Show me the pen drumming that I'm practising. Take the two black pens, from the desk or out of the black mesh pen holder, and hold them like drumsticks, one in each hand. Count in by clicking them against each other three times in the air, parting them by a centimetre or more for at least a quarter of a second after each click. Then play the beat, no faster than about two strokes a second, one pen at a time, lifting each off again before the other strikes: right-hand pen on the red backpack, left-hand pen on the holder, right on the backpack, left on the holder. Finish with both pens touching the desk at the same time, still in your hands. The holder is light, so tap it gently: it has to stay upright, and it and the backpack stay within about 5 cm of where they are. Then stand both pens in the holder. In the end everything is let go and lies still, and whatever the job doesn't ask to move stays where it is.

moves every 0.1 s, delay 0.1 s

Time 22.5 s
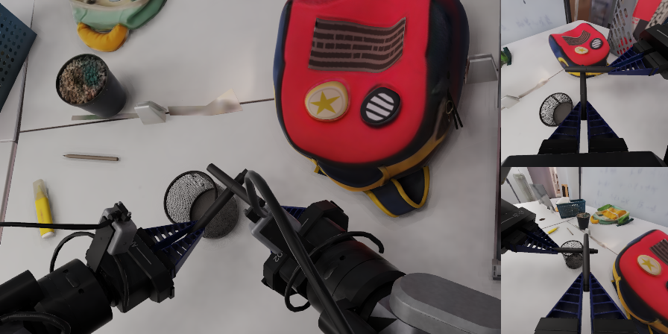C562 R437680303430538561566501575012e543636229 L415683301560554559570501429012e343635202

R516492507497504497490 L489504497498499500490
R529495512494508494490 L479501495497497502490
R536491514492511493490 L474499493497497503490
R540492516490513492490 L467499491497496504490
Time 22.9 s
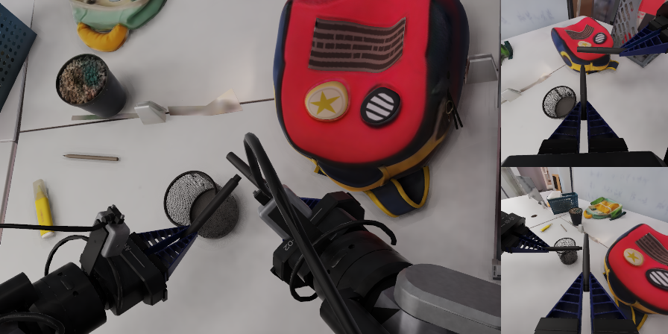C562 R446677306439547563572501569012e546631232 L409685300558556559572499430012e340633200

R541493517488514490490 L463499490496495504490
R539495518487514489490 L464501490495495504490
R537496518486513490490 L466501491496494505490
R531499516486511491490 L472501493497495504490e498490487
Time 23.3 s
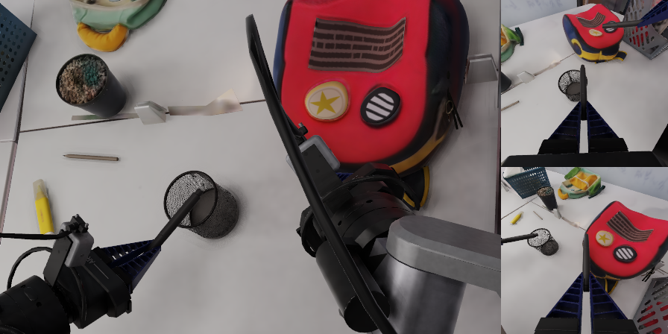C562 R463677311460568561585502553012e548625241 L394685295550563560577499436012e336625195

R528500515488510492490 L478501493497496503490
R519500511491508494490 L484501496497496502490
R514500509493506496490 L489501497498497502490
R506500506497503499490 L494500498
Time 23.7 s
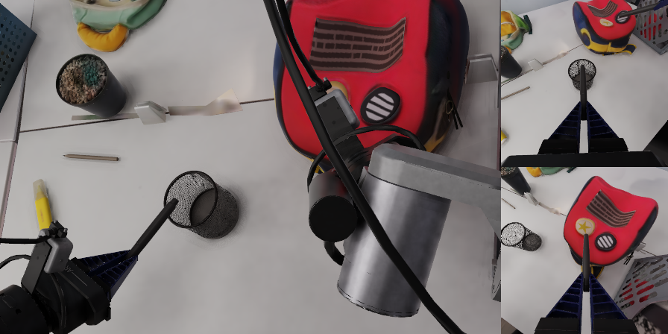C562 R473678316477583551591500541012e545620250 L386686293543567560581500441012e335622191

R503498505 L498500499
R501499502
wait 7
R500510500
R500520501500499500490
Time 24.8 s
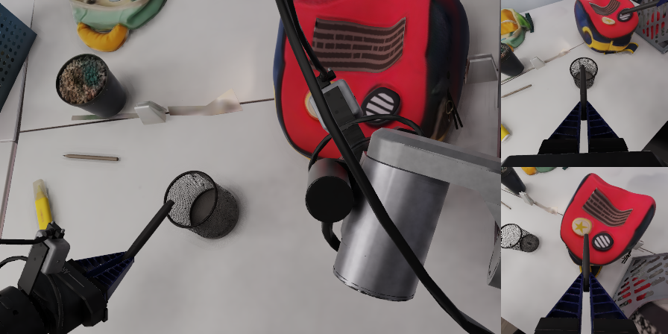C562 R474679318477582553592500540012e544621251 L385686293543568560581500442012e335622191

R500525498
R500523498
R499514497 L500501499500501500490
R500507496 L500502499
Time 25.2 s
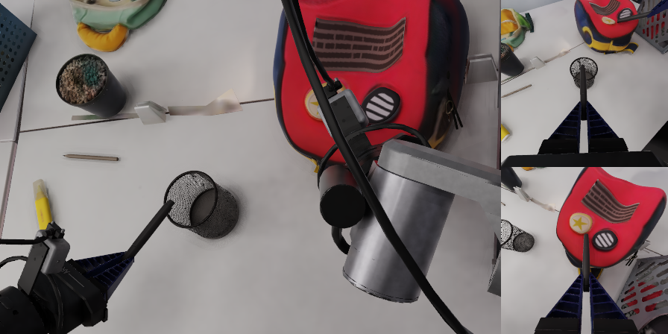C562 R473686318476581553591500541012e544623249 L385686293543568560581500441012e335622191

R501492496 L500512499
R501479497 L501521499
R500476500 L501524499
R499480501 L501522499
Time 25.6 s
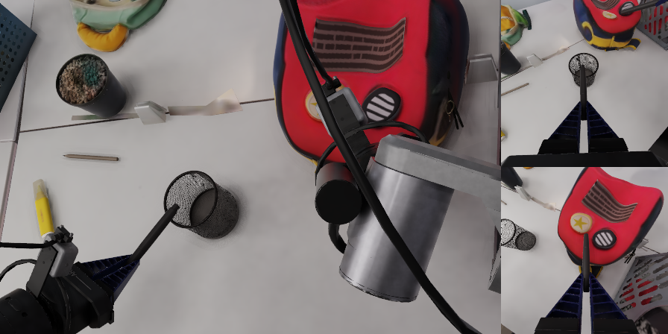C562 R474681317477583551591500541012e544622250 L385691292543568559581500441012e336623191

R499491500 L501513499
R499496500 L500506499
R499511499 L500490498
R499522499 L500477498
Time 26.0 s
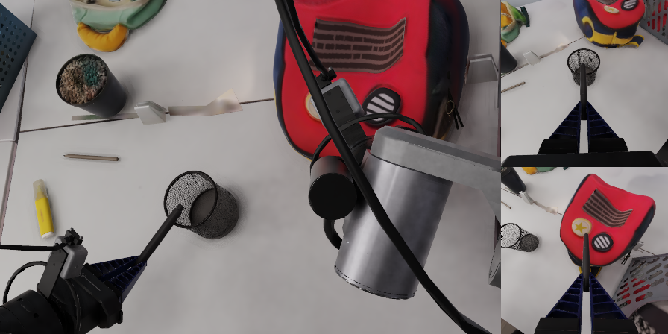C562 R474678317477582552591500541012e544621251 L385694292543568560581500441012e337624192

R500528497 L501475501
R500524498 L501482500
R500514498 L501491499
R501507497 L501497500
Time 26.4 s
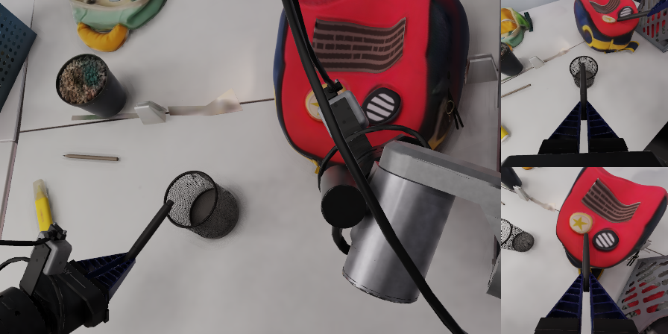C562 R473687318476581553591500541012e543624249 L385686292543568560581500441012e335622191

R501497496 L501511499
R501489496 L501523499
R498481493498500500490 L501526499
R494477490 L501522500
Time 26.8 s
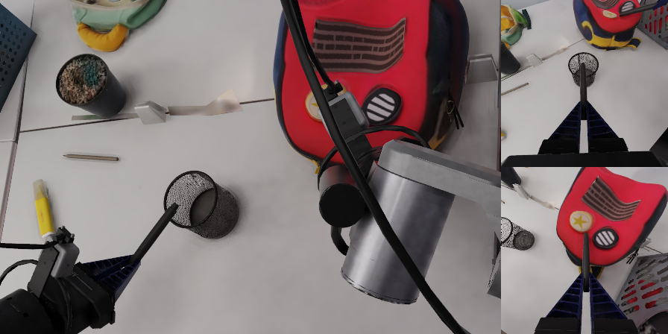C562 R473683316477583551591500541012e543624250 L385693292543568559581500441012e336624191

R485477478498500500490 L501512500
R478480467496500500490 L501505499
R470486461494500501490 L500493498
R468494458492502500490 L500483498
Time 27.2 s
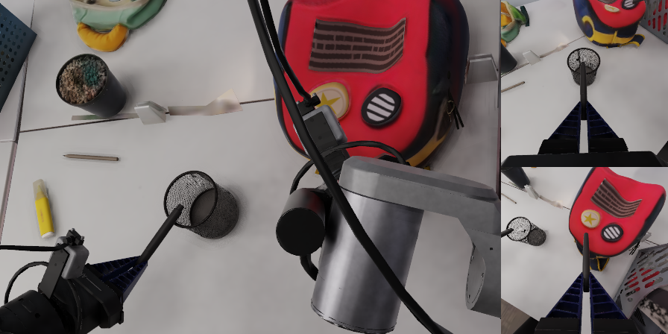C562 R468676306478585548592502539012e540624252 L385695292543568560581500441012e337624192

R467506462489505498490 L499479489498506503490
R468515469487507497490e461506525 L498482478496510505490
R473527479487509496490e463501524 L492496470491514510490
R478534489488510494490 L487509466487518514490
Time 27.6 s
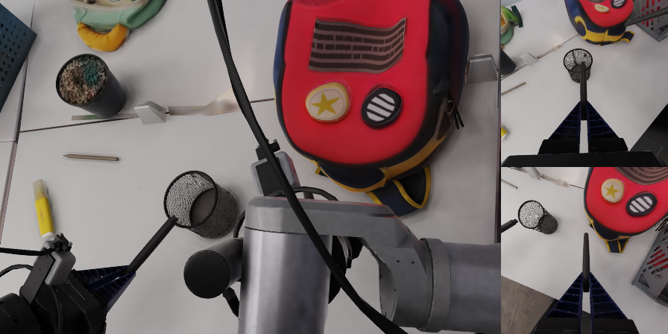C562 R454681291485593533596505528012e524629260 L383689284544576548573501431012e331617195

R485540495489509494490 L484526481487514514490
R489541501491507495490 L484539495487508514490
R495536503494505496490e486498507 L489541501491503509490
R499530501497503497490e494495506 L495536504496501505490
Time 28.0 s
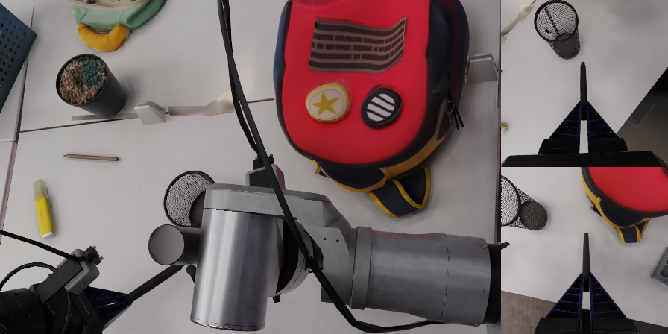C562 R448697290495598521599502517012e513631262 L377702280535590528562500422012e327616205

R502524501 L499530501
R501522499 L501522500
R500514498 L501513499
R501507498 L500507499
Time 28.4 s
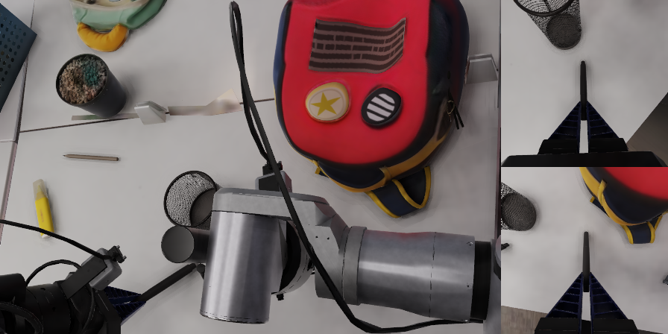C562 R448705290496598521599500515013e512631263 L376712280533591526563500422012e330621208

R501503499 L501504499
R501502498 L501502499
R501502498 L501501498
R501501498
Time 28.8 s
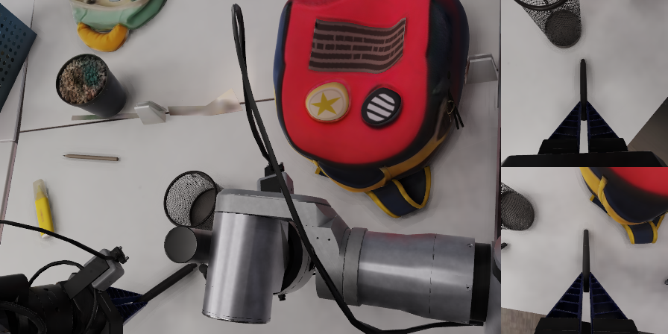C562 R449706290497598521599500515012e512631263 L376713280533591526563500422012e329621208

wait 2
R500491499 L501490499
R500481499 L501479499
R500464503501507505490 L499462506498506504490
R502453503501514509490 L498451510495511509490
R503451504501521513490e526486502 L500446520496514513490
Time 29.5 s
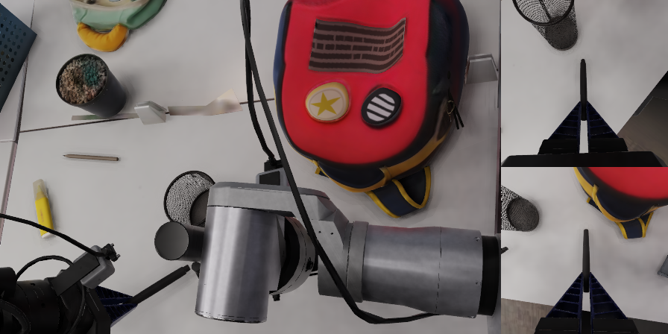C562 R450694289494598521600505505012e516629263 L376699280529594518557499418012e327616216

R504454504501527517490e531487498 L502448521494515514490
R506456507502528518490 L504456521494515515490
R507459505502529519490 L503462522495514516490
R508462506502524516490 L507468521496513516490
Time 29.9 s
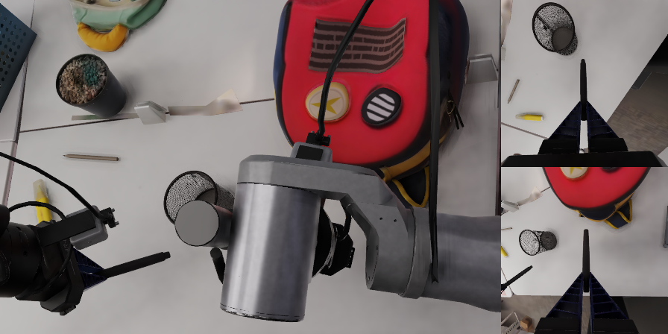C562 R453677291479594526588529464012e527625261 L376681287509600503538500408012e329610239

R509464507502518513490e526485494 L508471521497511517490
R508471508502512509490e523479501 L510477520499510517490e529487552
R507477508502506504490 L510480521501509516490e529478547
R502486504501503502490 L512484521501509516490
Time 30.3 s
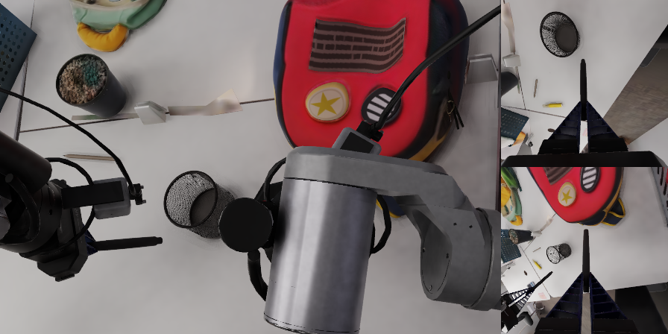C562 R456666293473591531576540448012e536622259 L379671295485599500524504403012e340607261

R500493503 L516486523502508516490
R500497502e507488504 L522492528503507514490
R500497502e508485504 L526497532504507513490
R500498502 L523501526503504509490e541486523
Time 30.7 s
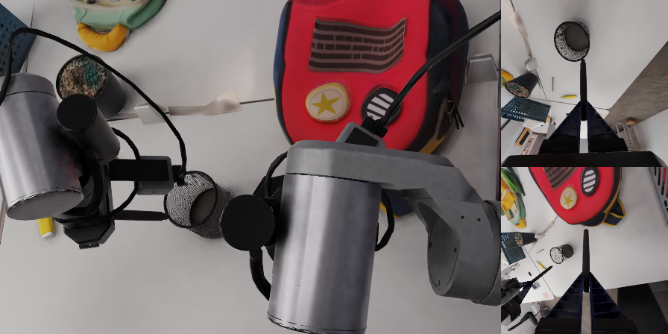C562 R456664294473591532575541448012e537619260 L388669306466594506512510401012e355599276

L517502520502502505490
L508501511
L503500503
hold
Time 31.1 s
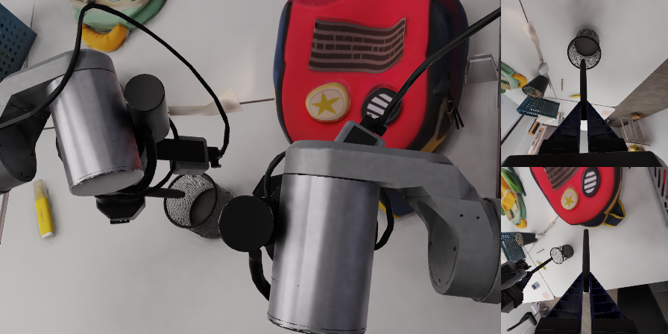C562 R456664294473591532575541448012e537618260 L392669311462592508509512401012e364597281

hold
hold
hold
hold
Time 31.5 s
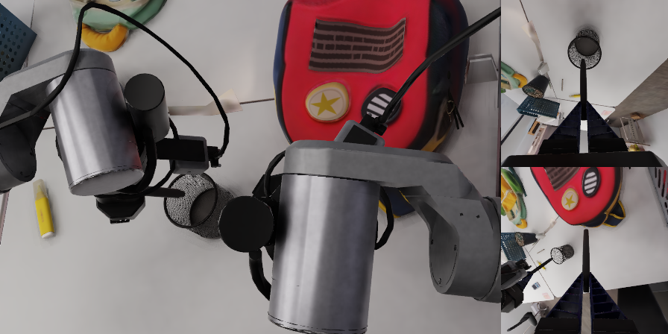C562 R456664294473591532575541448012e538618260 L392669311462592508509512401012e365597281

L501506500
L503513501
L506530501
L508543502e515509503
Re504491502 L508549500e518511503
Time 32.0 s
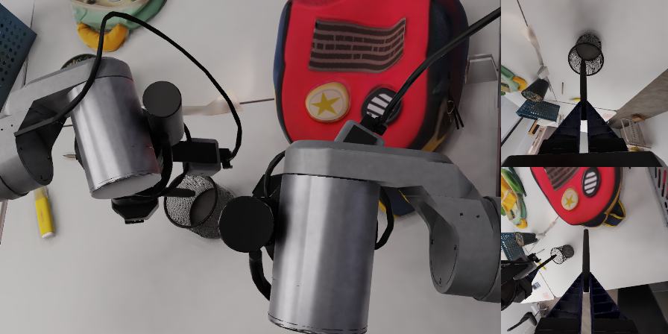C562 R456664294473591532575541448012e538617260 L395681312462592508509512401012e368601281

Re505490502 L506547504
L505538502
L503527500
L502513500500499500515
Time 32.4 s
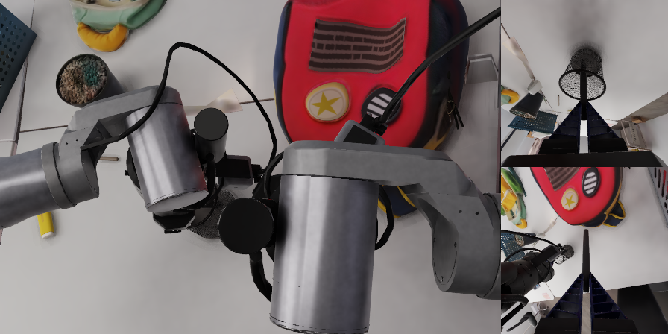C562 R456664294473591532575541448012e539615261 L397696314462592508509513401012e374606282

L500505499500499500515
L500501500500500500511e502495502
Le502495502
hold
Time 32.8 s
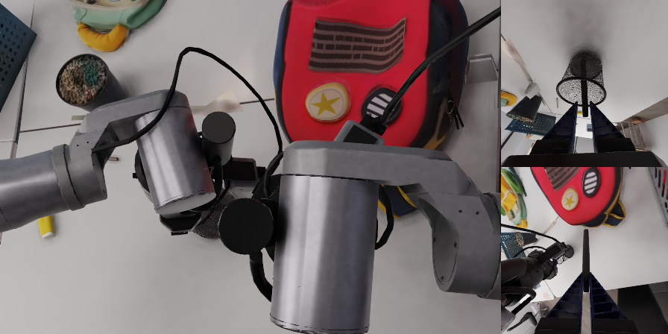C562 R456664294473591532575541448012e539615261 L397697313462592508509512401025e375607282

hold
hold
R492500504496506504490 L502491499
R485500508492512508490 L504481499
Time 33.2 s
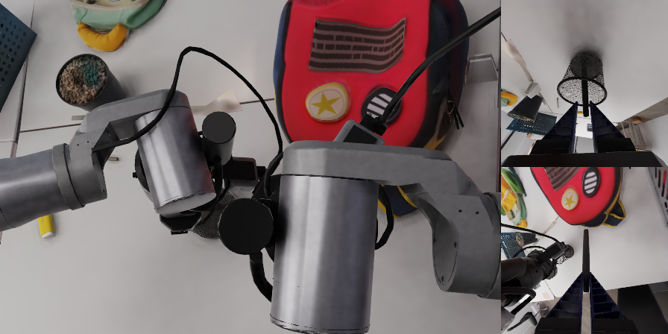C562 R455664294472591531572541444012e537616261 L397696313461592508510512401025e374605282

R475499515488520513490 L505469502501500498500
R468500519484527517490 L505461504502499497500
R464501521481529518490 L496460517504496493500
R463501521480529518490 L488463528504495488500e470467497
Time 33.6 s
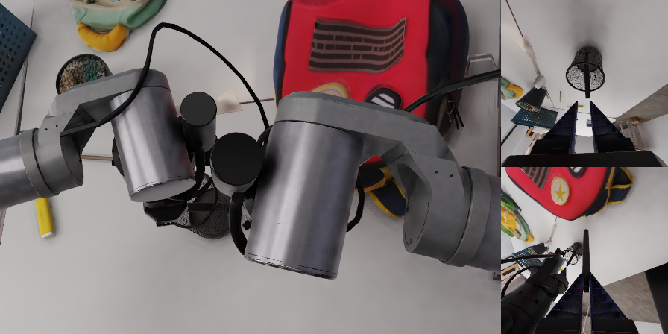C562 R444664299463590523543539419012e531621263 L398684315464593509512514402025e371599282

R461500522481528518490 L479467536505493487500e467470493
R461501522481528518490 L478470539506492487500
R460501524481528517490 L479476535503493490500
R460502524481527517490 L481480532502495494500
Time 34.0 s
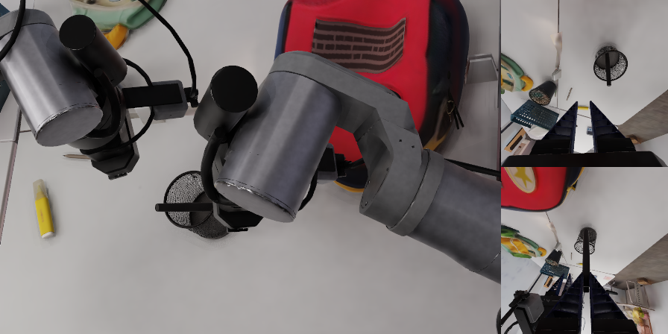C562 R424664308447583515491513401012e517629263 L388669330481597513525517405025e359589280

R463501522483524516490 L487486525502497497500
R467502520485521514490 L490489519501498498500
R474501515489516511490 L496495509
R481502511491512508490 L501498504
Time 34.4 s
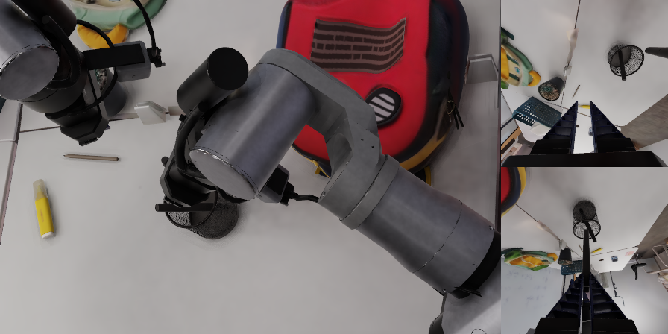C562 R409664316435575516462486409012e507633262 L383665338484598513529518406025e358587279

R492502506495506504490 L503500500
R499501502e503497503 L503500500
Re505496503 L502499500
L502499500
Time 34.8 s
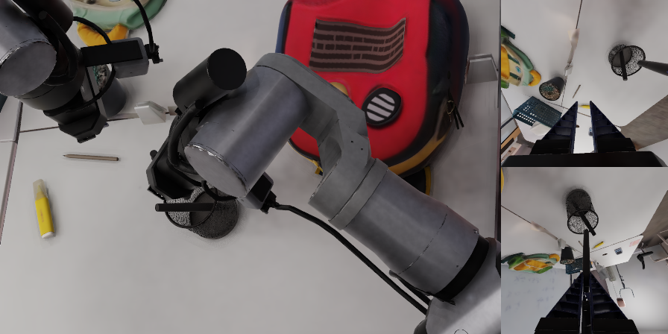C562 R407664317434573516458481411012e504634262 L383665338484598513529518406025e358587279

hold
hold
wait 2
R499510499
R498521497501500501490
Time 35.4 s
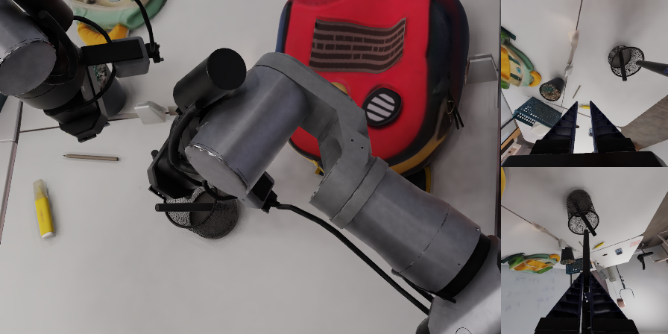C562 R407665318433573517457481411012e505634261 L384665338484598513529518406025e358586279

R497541494
R496554492e501511487
R496555491e500508490
R498551493
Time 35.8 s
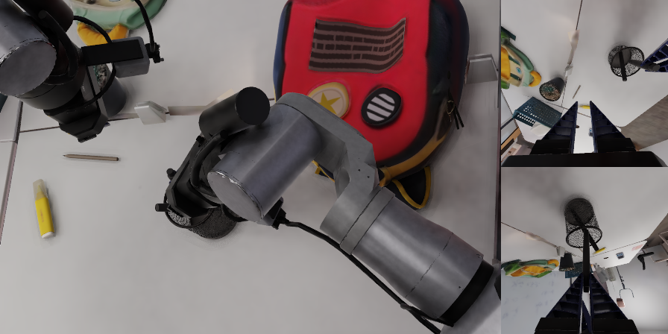C562 R405683315433572517458482411012e504638257 L384665338484598513529518406025e358586279

R498538494
R498527495
R498512498499500500514
R500505498499500500514e506495506
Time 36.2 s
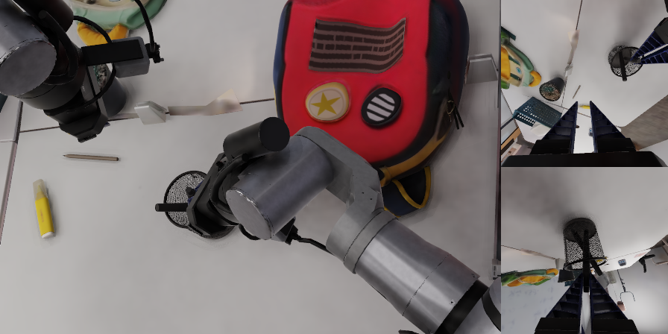C562 R405695314433572517457481412014e503640255 L384665338484598513529518406025e358586279

R500500499500500500511e507494507
hold
hold
hold
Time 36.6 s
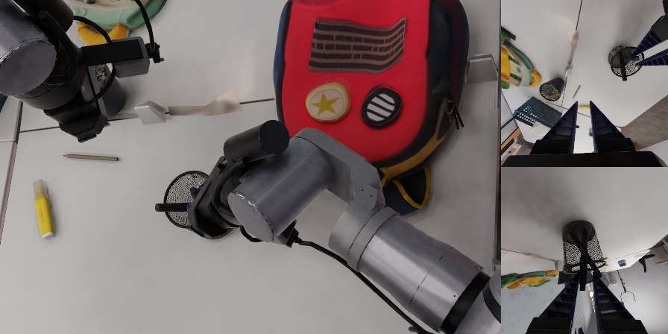C562 R405695313433572517457481412025e504639256 L384665338484598513529518406025e358586279

hold
hold
R504490499
R508480498
R517469499503497498500
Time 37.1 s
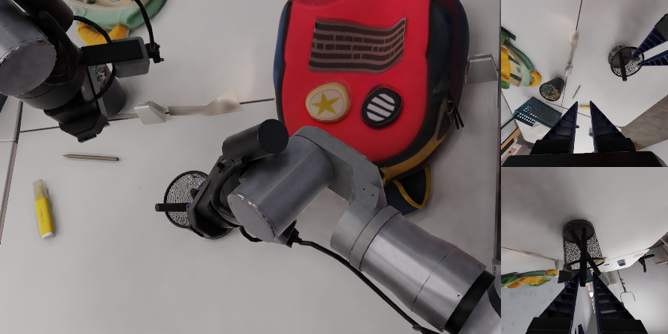C562 R406691313433573516458481412025e507638257 L384665338484598513529518406025e358586279

R524462500506493496500
R535468506511486492500
R544478509514480489500
R547488512511484491500
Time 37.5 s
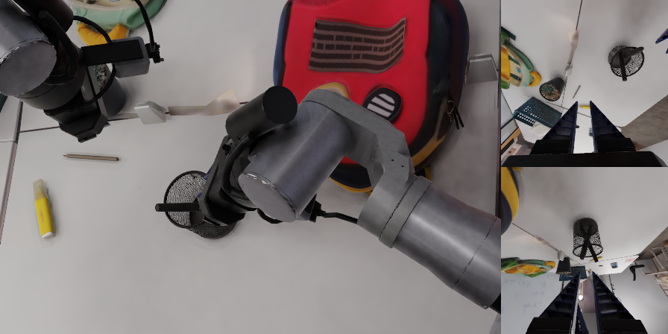C562 R418680314437576514472495404025e516633260 L384665338484598513529518406025e358586279

R544492513508489494500
R535497510505495496500
R526497509502499498500
R512499502
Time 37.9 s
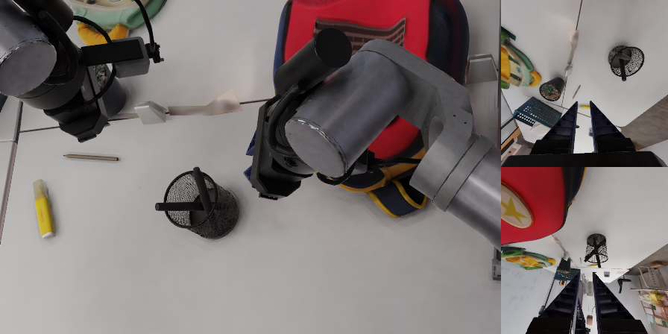C562 R434677318441580514486507401025e525626262 L384665338484598513529518406025e358586279

R504500502
hold
hold
hold
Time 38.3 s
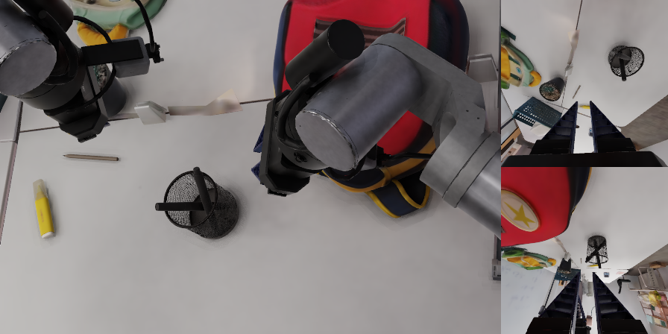C562 R436677319442580514486507401025e526626262 L384665338484598513529518406025e358586279

hold
hold
hold
hold
